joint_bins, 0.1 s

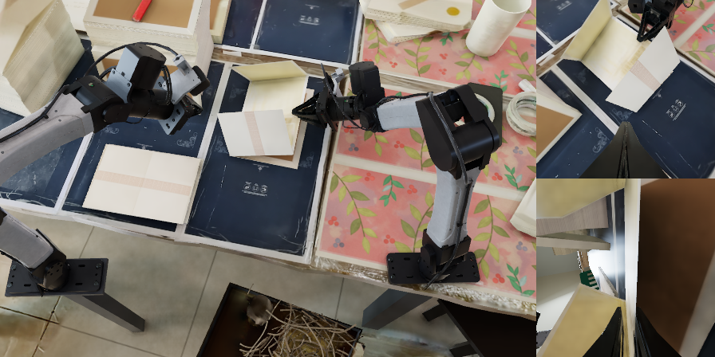R joints 21 114 57 18 -49 58, 376 -132 70, 20 89 -41, -9 -40 -91, 13. L joints -43 89 76 -34 11 11, 294 96 210, 36 -61 -71, -86 -51 1, 0. Camera -256 -29 1026, 43 -2 -90, -3 -100 1

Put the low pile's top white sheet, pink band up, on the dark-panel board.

128 128 128 128 128 128 54 128 128 128 128 128 128 0
